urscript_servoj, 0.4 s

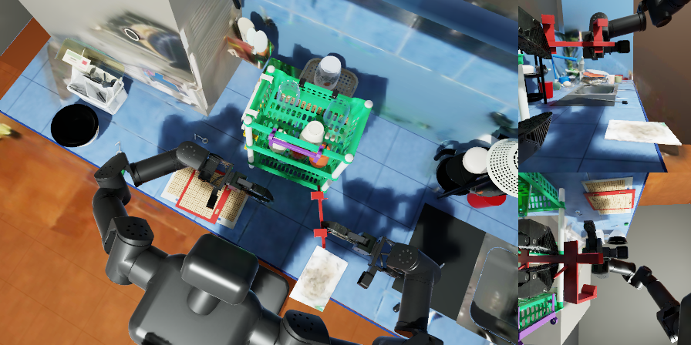R joints -36 -67 42 -81 76 -76 -58, 352 -207 298, 1 100 -4, -1 4 100, 12. L joints -35 51 -54 -96 -50 -50 8, 356 -15 225, 3 -98 -18, 1 18 -98, 71. Camera 124 -81 1435, 24 12 -96, 46 -89 0
servoj([-0.6257, -1.1644, 0.7360, -1.4123, 1.3351, -1.3232, -1.0072]) # right
rq_move(223) # right
servoj([-0.6162, 0.8906, -0.9473, -1.6707, -0.8743, -0.8659, 0.1348]) # left
rq_move(63) # left

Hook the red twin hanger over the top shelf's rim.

servoj([-0.7504, -1.2063, 0.7186, -1.2285, 1.5059, -1.4156, -1.2783]) # right
rq_move(255) # right
servoj([-0.7353, 1.0082, -0.9872, -1.6746, -0.7995, -0.9193, -0.2298]) # left
rq_move(44) # left
